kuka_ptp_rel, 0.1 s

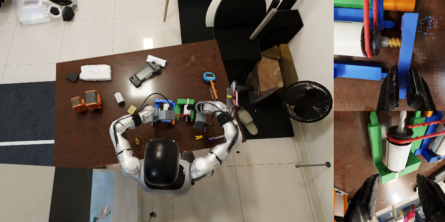R joints -86 -64 78 20 -34 -51 29, 335 -140 106, 28 34 -90, 9 92 37, 50. L joints -87 44 -85 2 -35 52 -48, 279 49 39, -2 -23 -97, -100 8 0, 12. Camera 1 -12 1078, 31 2 -95, 1 -100 -1

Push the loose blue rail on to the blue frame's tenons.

L: PTP_REL {A1 -0.06, A2 -0.36, A3 -0.07, A4 0.67, A5 0.15, A6 -0.29, A7 -0.32}
L: GRIP(0.0)
